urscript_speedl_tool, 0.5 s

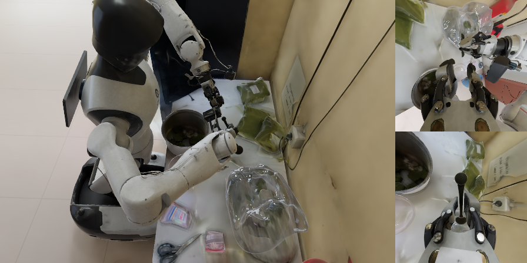R 139 882 656, 24 60 76, 87 -49 11, 13. L 88 808 726, 44 66 -61, -21 -58 -79, 27. Camera 1147, 0 81 59, 100 -1 0

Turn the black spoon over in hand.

speedl(in_tool([-0.001, 0.001, 0.002, 0.00, 0.00, 0.00]), a=5) # right
rq_move(255) # right
speedl(in_tool([-0.003, 0.006, 0.078, -0.06, 0.01, 0.00]), a=5) # left
rq_move(198) # left
